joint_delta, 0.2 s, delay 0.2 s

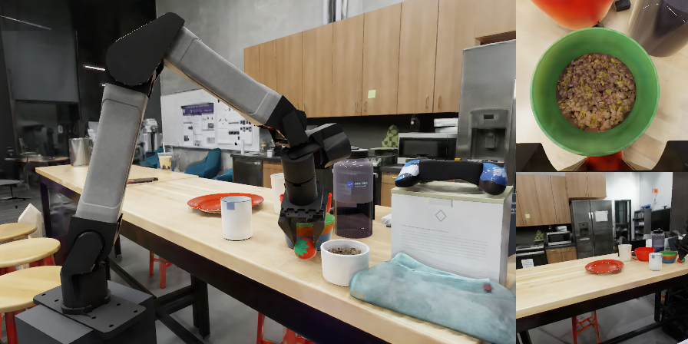R joints -43 107 73 -37 -26 -52, 311 -232 33, 51 12 -85, 23 -97 0, 34. Camera -265 -484 263, 84 52 -13, 52 -85 -3

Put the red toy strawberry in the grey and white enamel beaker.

R475395488486487470489
